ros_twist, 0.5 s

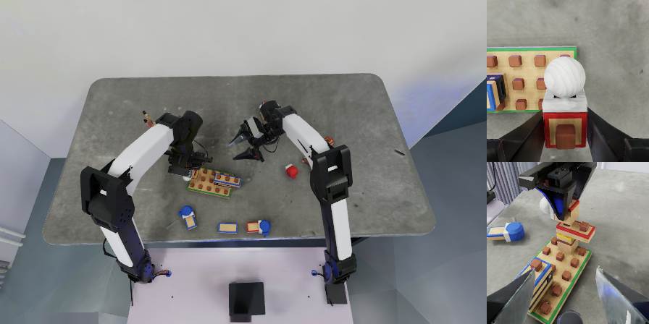R 374 22 140, -29 86 -41, 95 30 -5, 53. L 329 170 108, 0 0 -100, 21 98 0, 31. Camera -90 -9 918, 48 0 -88, 0 -100 0

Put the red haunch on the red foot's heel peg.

right_twist: {linear: {x: 0.000, y: 0.000, z: 0.000}, angular: {x: 0.00, y: 0.00, z: 0.00}}
right_gripper: {position: 0.053}
left_twist: {linear: {x: -0.003, y: 0.002, z: -0.020}, angular: {x: 0.01, y: 0.03, z: 0.01}}
left_gripper: {position: 0.000}
